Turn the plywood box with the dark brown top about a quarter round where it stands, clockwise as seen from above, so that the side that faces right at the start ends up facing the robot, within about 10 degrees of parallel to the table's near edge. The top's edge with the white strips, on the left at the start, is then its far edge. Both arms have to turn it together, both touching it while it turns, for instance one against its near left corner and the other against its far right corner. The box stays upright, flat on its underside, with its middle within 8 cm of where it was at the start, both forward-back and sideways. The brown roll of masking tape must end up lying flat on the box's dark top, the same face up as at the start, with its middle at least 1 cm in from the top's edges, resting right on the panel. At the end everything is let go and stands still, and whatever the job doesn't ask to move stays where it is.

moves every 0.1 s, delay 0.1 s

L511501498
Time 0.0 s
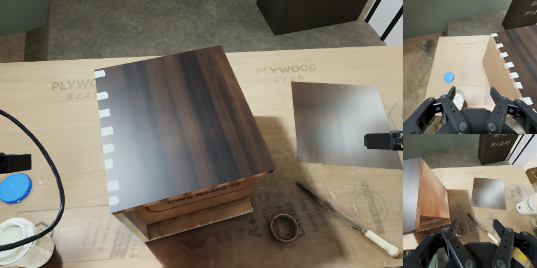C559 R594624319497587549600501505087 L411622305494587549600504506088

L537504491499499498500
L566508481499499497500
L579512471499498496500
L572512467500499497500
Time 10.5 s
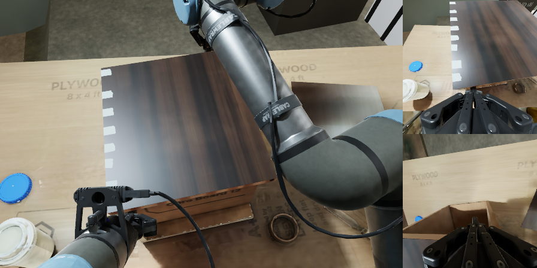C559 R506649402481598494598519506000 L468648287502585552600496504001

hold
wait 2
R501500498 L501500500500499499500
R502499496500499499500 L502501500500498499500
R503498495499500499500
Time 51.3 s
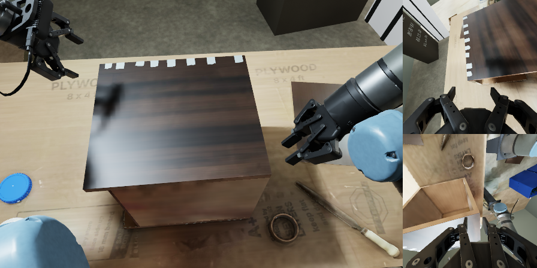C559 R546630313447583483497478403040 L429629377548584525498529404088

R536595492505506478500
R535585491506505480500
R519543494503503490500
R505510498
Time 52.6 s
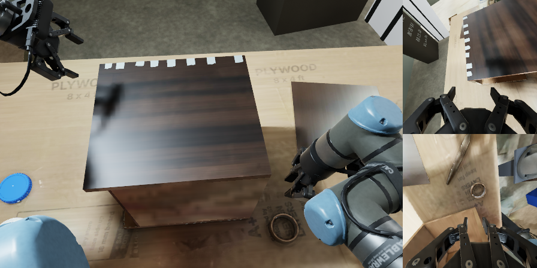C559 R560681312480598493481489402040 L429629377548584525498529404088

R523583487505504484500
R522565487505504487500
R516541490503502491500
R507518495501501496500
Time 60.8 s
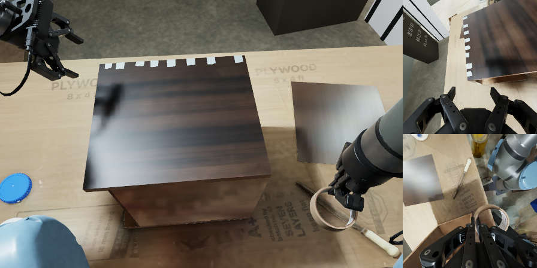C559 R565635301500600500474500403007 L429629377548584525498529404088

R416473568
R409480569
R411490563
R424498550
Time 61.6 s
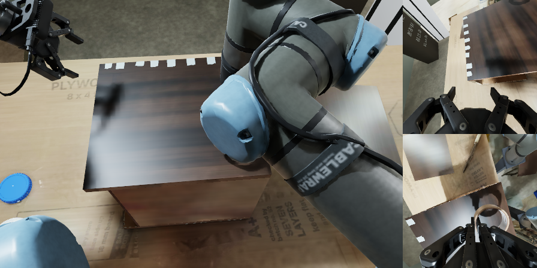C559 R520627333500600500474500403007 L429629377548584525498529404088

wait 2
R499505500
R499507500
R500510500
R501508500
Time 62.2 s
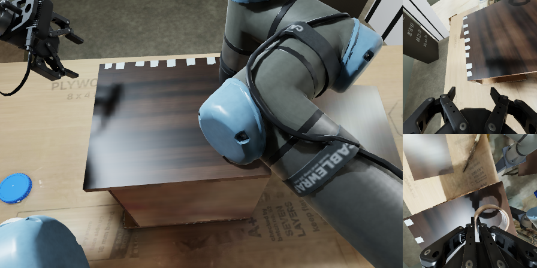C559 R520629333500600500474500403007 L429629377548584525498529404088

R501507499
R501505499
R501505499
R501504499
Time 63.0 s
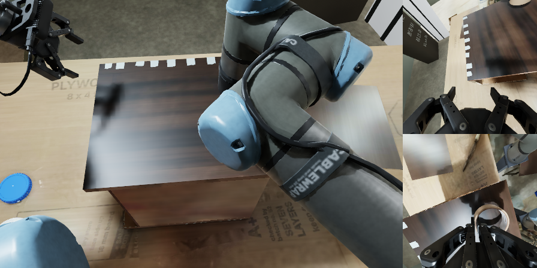C559 R520633333501600500474500403007 L429629377548584525498529404088

R501502499
R501502500
R501502500
R501502499
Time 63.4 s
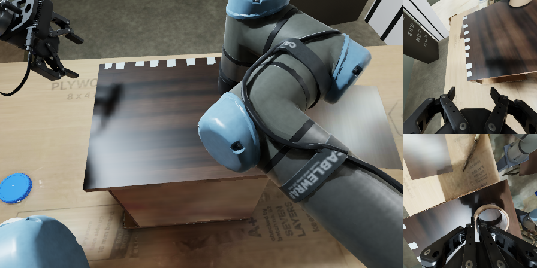C559 R520634333500600500474500403007 L429629377548584525498529404088

R501503499
R501502499
R500502499
R501502499
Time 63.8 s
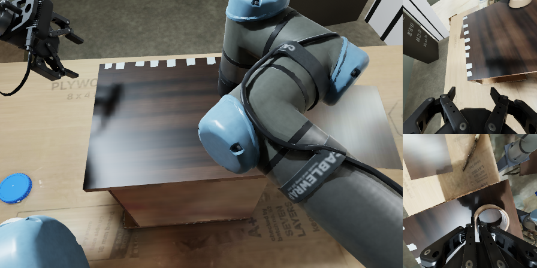C559 R520635333501600500474500403007 L429629377548584525498529404088

R501502499
R501502499
hold
hold
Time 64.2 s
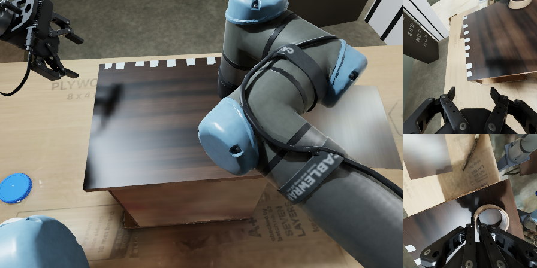C559 R520636333501600500474500403007 L429629377548584525498529404088

hold
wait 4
R500500500500500500533
R500500500500500500533
R500500500500500500533
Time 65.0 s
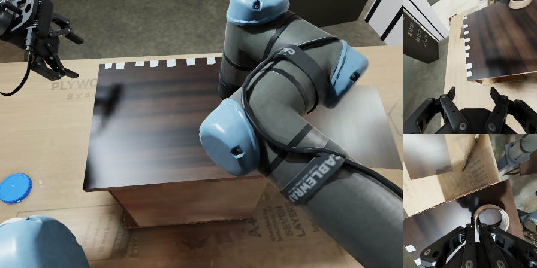C559 R520636333500600500474500403018 L429629377548584525498529404088

R500500500500500500522
R500500500500500500509
hold
hold
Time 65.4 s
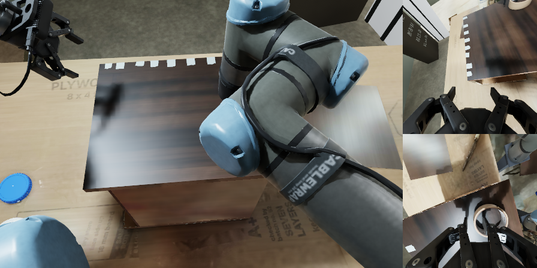C559 R520636333500600500474500403040 L429629377548584525498529404088

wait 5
R500494500
R500488500
R500483500
R500484501
R499485501
R499485501500500500540
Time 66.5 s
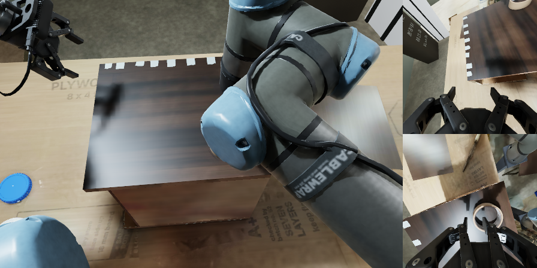C559 R520630333500600500474500403040 L429629377548584525498529404088

R499485501500500500540
R499485501500500500540
R499485501500500500535
R500485500499500500522
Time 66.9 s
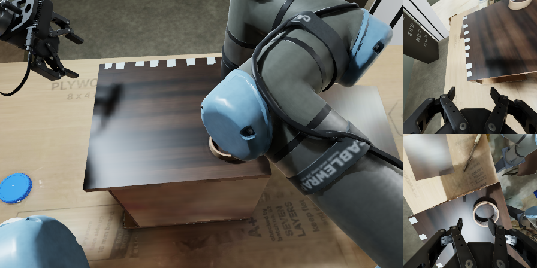C559 R520624333500600500474500403072 L429629377548584525498529404088

R500485501499500499509
R499487501
R499493501
hold
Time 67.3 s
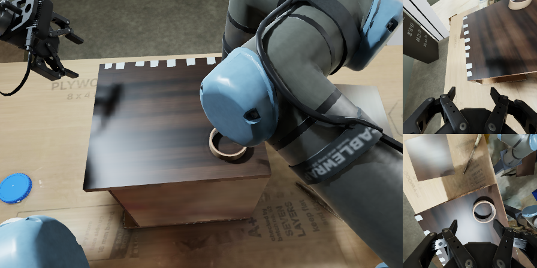C559 R520618333500600500474500403087 L429629377548584525498529404088

hold
hold
hold
hold
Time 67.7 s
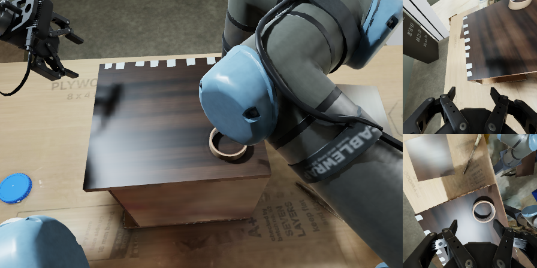C559 R520618333501600500474500403087 L429629377548584525498529404088

hold
hold
hold
hold
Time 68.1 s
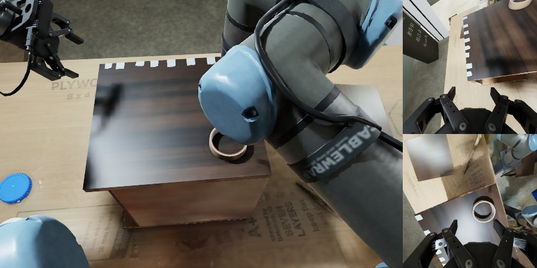C559 R520619333501600500474500403087 L429629377548584525498529404088

hold
hold
hold
hold
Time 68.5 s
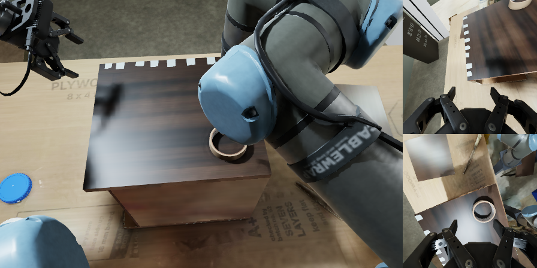C559 R520619333501600500474500403087 L429629377548584525498529404088

done
